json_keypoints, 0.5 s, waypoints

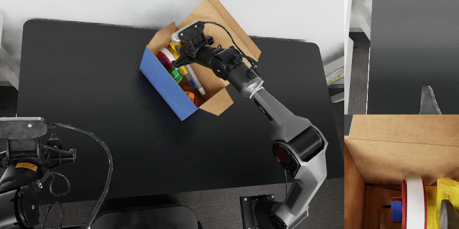R 536 -57 154, 58 26 -77, 52 -84 11, 13. L 259 317 269, 56 -3 -83, -6 -100 -1, 41. Camera 163 197 850, 22 -27 -94, -12 -96 25
{"right": {"points": [466.7, -87.3, 246.9, 527.5, -42.8, 152.1, 544.7, -70.5, 155.8]}, "left": {"points": [191.6, 321.0, 367.6, 257.3, 287.2, 268.3, 261.0, 347.7, 268.7]}}

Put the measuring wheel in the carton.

{"right": {"points": [465.2, -85.1, 245.0, 528.5, -46.5, 150.1, 539.0, -63.4, 152.3]}, "left": {"points": [191.7, 321.4, 367.4, 257.6, 287.3, 268.4, 261.3, 347.4, 268.5]}}
